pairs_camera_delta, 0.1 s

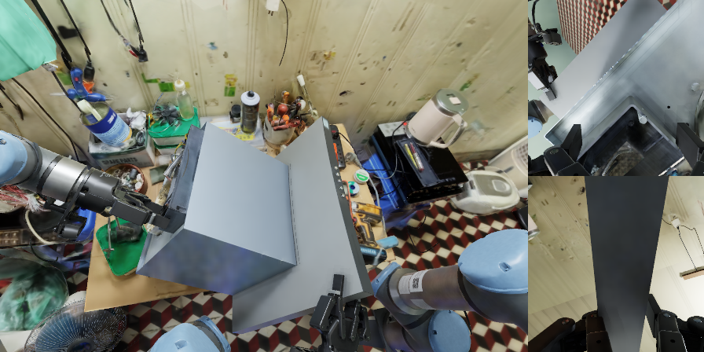R 160 209 524, 23 -88 41, -80 -41 -43, 38. L -205 89 570, 80 43 41, -40 -13 91, 88. Camera 979, 9 -48 -87

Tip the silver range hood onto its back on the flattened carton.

R: position x=+6 y=-11 z=+0 rotation rx=-0.5 ry=-0.7 rz=-0.7 grip=-38 | L: position x=+5 y=-5 z=-4 rotation rx=-2.0 ry=+0.7 rz=+0.6 grip=-1
